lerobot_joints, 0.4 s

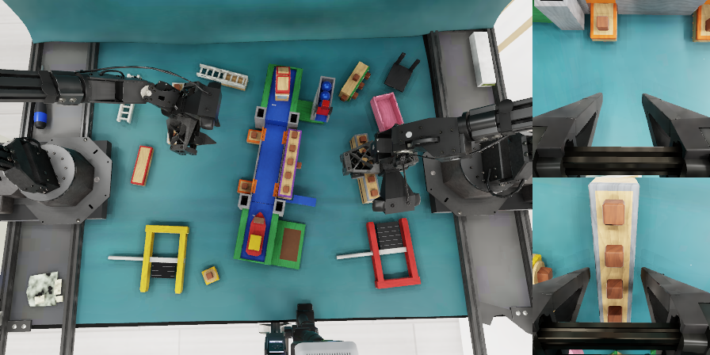R joints -4 -5 53 -1 43 -99, 15 -230 40, 1 0 -100, -12 99 0, 49. L joints 25 -1 46 -41 26 71, 98 125 68, -8 -49 -87, -98 18 -1, 38. Camera -164 7 800, 21 0 -98, -2 -100 0
{"right_j1.pos": -4.1, "right_j2.pos": -5.5, "right_j3.pos": 52.6, "right_j4.pos": -0.8, "right_j5.pos": 42.9, "right_j6.pos": -99.4, "right_grip.pos": 77, "left_j1.pos": 25.4, "left_j2.pos": -1.2, "left_j3.pos": 46.0, "left_j4.pos": -41.4, "left_j5.pos": 25.6, "left_j6.pos": 70.6, "left_grip.pos": 59}

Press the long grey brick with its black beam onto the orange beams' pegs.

{"right_j1.pos": -4.1, "right_j2.pos": -5.5, "right_j3.pos": 52.7, "right_j4.pos": -0.8, "right_j5.pos": 42.9, "right_j6.pos": -99.4, "right_grip.pos": 24, "left_j1.pos": 25.4, "left_j2.pos": -1.2, "left_j3.pos": 46.0, "left_j4.pos": -41.4, "left_j5.pos": 25.6, "left_j6.pos": 70.6, "left_grip.pos": 58}
